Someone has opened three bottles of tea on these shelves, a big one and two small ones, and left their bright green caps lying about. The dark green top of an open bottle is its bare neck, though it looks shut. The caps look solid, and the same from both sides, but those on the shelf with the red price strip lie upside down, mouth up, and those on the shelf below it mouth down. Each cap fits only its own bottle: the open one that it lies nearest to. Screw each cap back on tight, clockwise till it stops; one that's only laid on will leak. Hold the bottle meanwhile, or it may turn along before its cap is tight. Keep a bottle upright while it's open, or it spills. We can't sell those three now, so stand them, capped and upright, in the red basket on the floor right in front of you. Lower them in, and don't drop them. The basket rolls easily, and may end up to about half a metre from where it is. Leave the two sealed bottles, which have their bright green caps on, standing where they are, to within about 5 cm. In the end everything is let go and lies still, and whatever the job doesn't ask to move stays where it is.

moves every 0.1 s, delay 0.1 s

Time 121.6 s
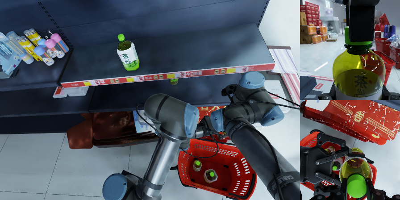C556 R569710340499600500596501529030 L575729340598512517517500401058

R500500500500500499470
R500500500500500500470
hold
hold
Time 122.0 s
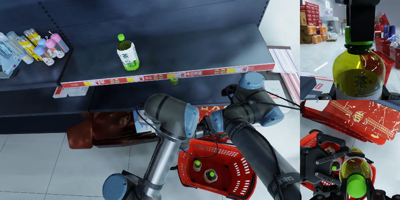C556 R569710340500600500596500529030 L575729340598512517517500401058

hold
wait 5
R500500500500518500490
R500501500500537500490
R500501500500551500490
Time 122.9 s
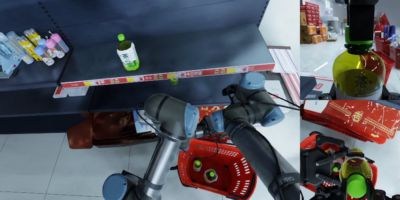C556 R569710340500600500599500517030 L575729340598512517517500401058

R500500500500551500490
R500500500499551500490
R500500500499551500490
R500500500500551500490
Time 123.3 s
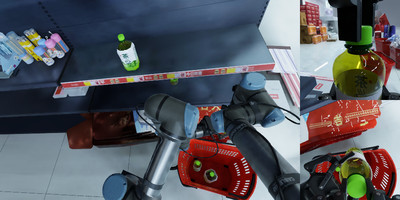C556 R569710340500600500588500453030 L575729340598512517517500401058

R500501500500550500490
R500500500500532500490
R500500500500513500490
hold
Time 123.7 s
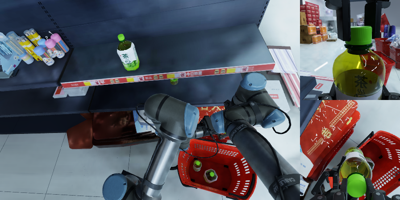C556 R569710340500600500553500415029 L575729340598512517517500401058

hold
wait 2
L500500500500500500529
L500500500500500500529
L500500500500500500529
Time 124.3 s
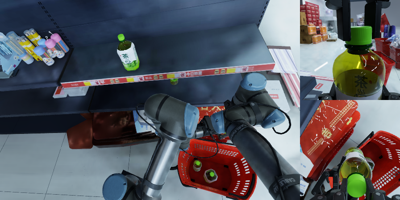C556 R569710340500600500553500415029 L575729340598512517517500401061

L500500500500500500522
L500500500500500500509
hold
hold
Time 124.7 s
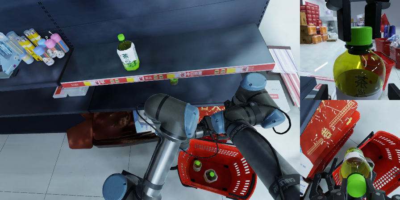C556 R569710340500600500553500415029 L575729340598512517517500401087

L480502498
L444502492
L432500487
L457499490
L489500496
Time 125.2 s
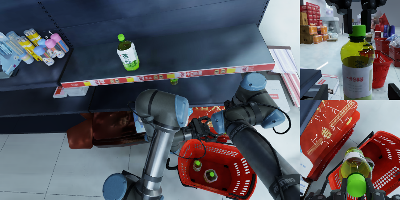C556 R569710340500600500553500415029 L558729338598512517517500402087

hold
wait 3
L489503499500499501500
L462509498500495501500
L433510494500491502500
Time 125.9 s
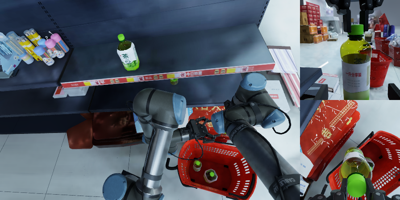C556 R569710340500600500553500415029 L554730337598512518518501402087

L422504489499489502500
L432493487499490501500
L456489490500492500500
L480493496500496500500
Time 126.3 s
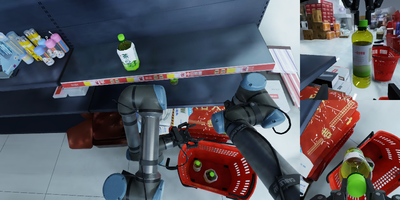C556 R569710340500600500553500415029 L529730333594514530530500405087

L496498499
hold
hold
hold
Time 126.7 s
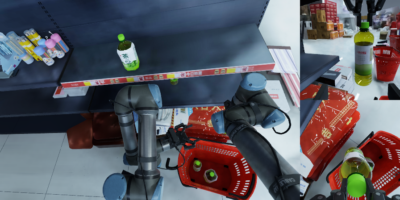C556 R569710340500600500553500415029 L526729333594515532532500405087

hold
R499502500500499500490
R499507498500496500490
R499514495500492500490
R499522491500487500490
R498528489500483500490
R497533486499480499490
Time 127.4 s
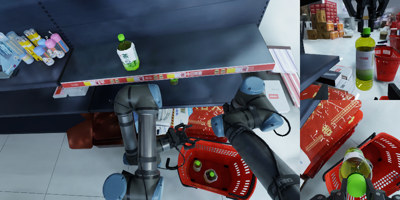C556 R568715338500600501563501422029 L526729333594514532533500405087

R497537483499477499490
R498540479500474499490
R499542476500471500490
R500543472500470500490
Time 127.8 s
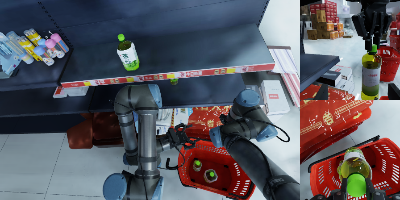C556 R567729332500600501583500445029 L526729333594514532532500405087

R500543469499469500490
R501543466500468499490
R501540464500467499490
R503538462500467499490
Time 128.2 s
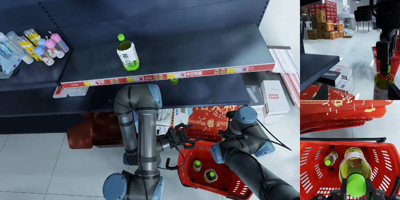C556 R567744320500600501598500482029 L526729333594514532532500405087

R503535461499468500490
R505532461499469500490
R505528461499471500490
R505524463499472500490
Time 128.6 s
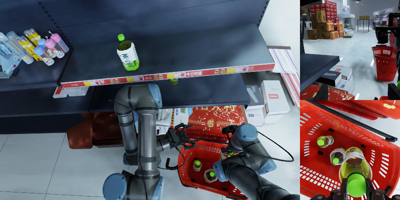C556 R568756306500600501597500523029 L526729333594514532532500405087

R505520465499475500490
R506516468499477500490
R506513472500481500490
R505510477500484500490
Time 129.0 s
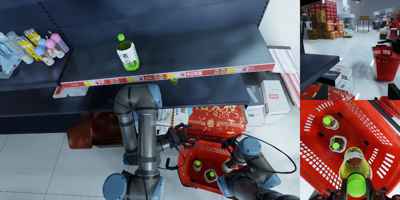C556 R570763294500600500586500552029 L526729333594514532532500405087

R503507483500488500490
R502505489499493500490
R502503495
R501501498
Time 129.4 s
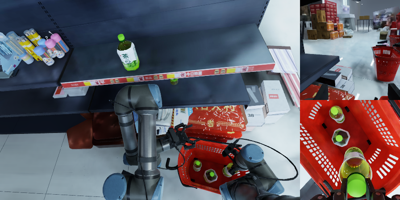C556 R571766289500600500577500563029 L526729333594514532532500405087

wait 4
R500502501
R499509507500497500490
R498520514500495500490
R498531521500492500490
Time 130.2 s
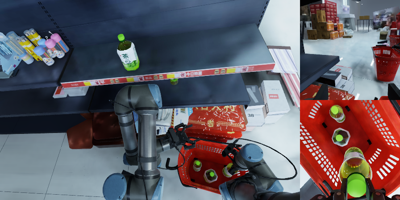C556 R571767289500600500577501564029 L526729333594514532532500405087

R498542524500490499490
R499553525500488499490
R501563523500487500490
R503571519500486500490
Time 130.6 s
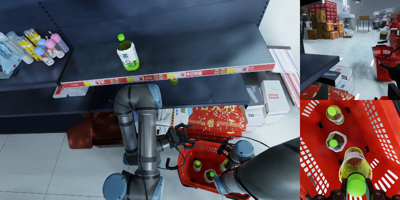C556 R570781297500600500569500573029 L526729333594514532532500405087

R505577512500485500490
R507580504500486500490
R509580496500486500490
R510576490500487500490
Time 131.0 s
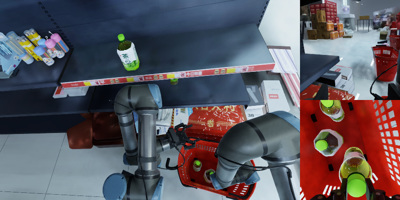C556 R572812303500600500552500585029 L526729333594514532532500405087

R510568485500488500490
R510557484499491500490
R508543485499493500490
R505527490500496500490
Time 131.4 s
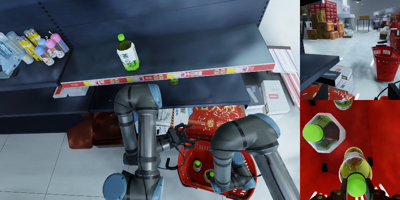C556 R575835298500600500540500592029 L526729333594514532533500405087

R503512494
R501503498
hold
hold
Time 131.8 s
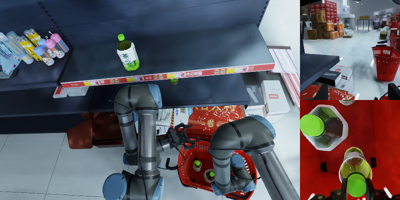C556 R576840296499600500538500593029 L526729333594514532533500405087

hold
R501500499500500499528
R501500499500500499528
R500500500500500500528
R499500500499500500520
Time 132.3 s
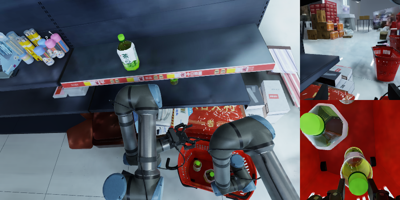C556 R576840296500600500538500593037 L526729333594514532533500405087

R500500500499500500508
hold
R500499502
hold
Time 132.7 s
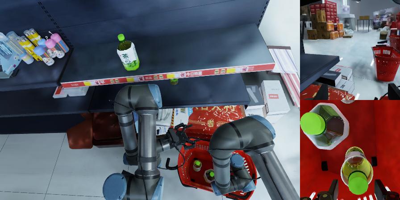C556 R576840296500600499538501593057 L526729333594514532533500405087

hold
hold
R499497501
R497486506500502500500
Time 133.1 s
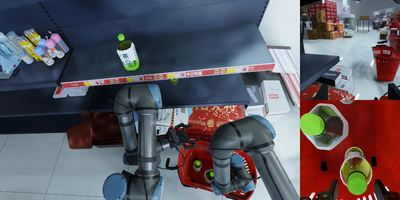C556 R576840296500600500538500593057 L526729333594514532533500405087

R494470511500505500500
R492453514500508500500
R490440514500510500500
R490430512500512500500
